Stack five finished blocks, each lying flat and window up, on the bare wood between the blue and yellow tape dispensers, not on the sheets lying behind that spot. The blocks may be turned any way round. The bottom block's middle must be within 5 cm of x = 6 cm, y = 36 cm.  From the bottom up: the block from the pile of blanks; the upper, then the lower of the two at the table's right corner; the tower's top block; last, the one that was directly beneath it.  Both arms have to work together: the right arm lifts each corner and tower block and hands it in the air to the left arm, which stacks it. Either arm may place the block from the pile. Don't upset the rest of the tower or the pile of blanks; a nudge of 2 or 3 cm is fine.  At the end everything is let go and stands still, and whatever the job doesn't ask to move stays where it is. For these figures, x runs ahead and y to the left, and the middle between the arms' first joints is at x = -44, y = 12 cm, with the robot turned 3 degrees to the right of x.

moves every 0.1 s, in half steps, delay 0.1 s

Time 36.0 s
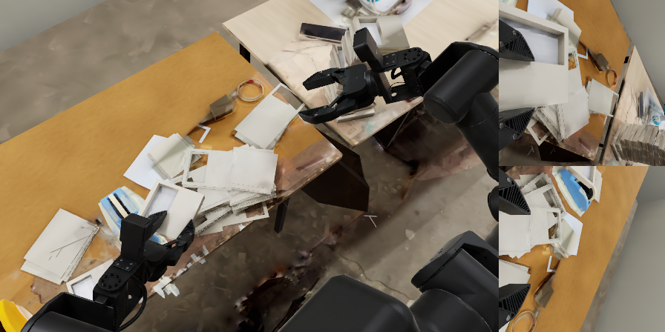C561 R526670388419556519523500597082e625663320 L454696324525555580595500470059e427685202

R586464531503548504500 L411512429500450500490
R585462532503548504500 L414512428498450499490
R583462536503548504500e511486497 L416516429498450499490e532512429
R586464542502548501500e531466489 L413518430500452500490e526498419
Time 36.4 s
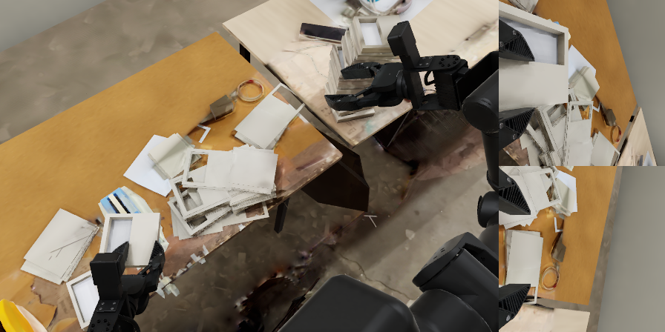C561 R543664394430555546555500583082e624670318 L436698310494554584600500507059e436693189

R597474555500552500500 L414542428497452501490
R602478560500556500500 L416558432498452499490
R595484563499554502500e531464485 L436582450499462497490
R593488568497552501500e537456482 L452598463498470499490
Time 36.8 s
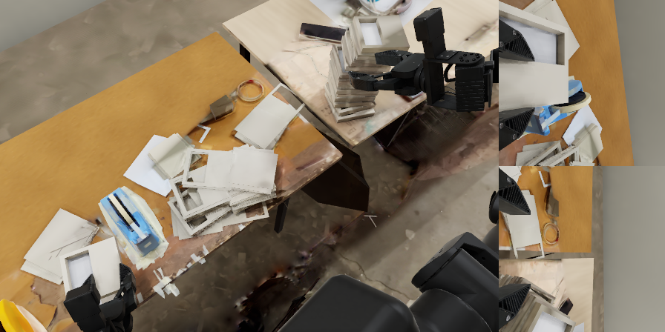C561 R559659403448554566578499562082e627666317 L419704298468554578593500537059e444695176

R590504569496550498500 L480592478496484495490
R582506572498548499500 L497576489496492495490
R573510571496546498500 L498540495
R567510573496544498500e501458514 L506518497
